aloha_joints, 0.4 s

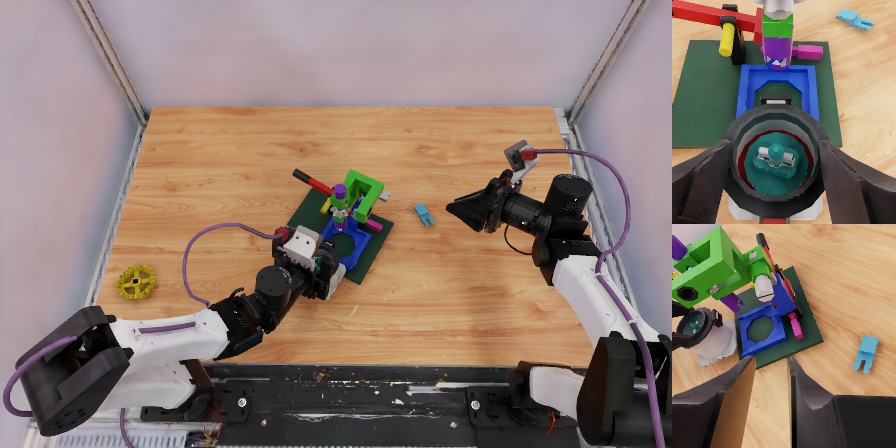R joints -4 68 38 13 -55 9, 321 -184 214, 60 78 -18, 68 -62 -40, 26. L joints -52 68 17 34 -24 -7, 254 81 121, 86 -45 -26, -46 -89 0, 65. Camera -172 22 954, 52 2 -86, 1 -100 -2
[-0.913, 1.180, 0.297, 0.595, -0.417, -0.115, 0.74, -0.067, 1.188, 0.660, 0.219, -0.951, 0.159, 0.30]

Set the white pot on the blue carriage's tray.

[-0.901, 1.284, 0.281, 0.714, -0.404, -0.112, 0.59, -0.067, 1.188, 0.660, 0.219, -0.951, 0.159, 0.31]
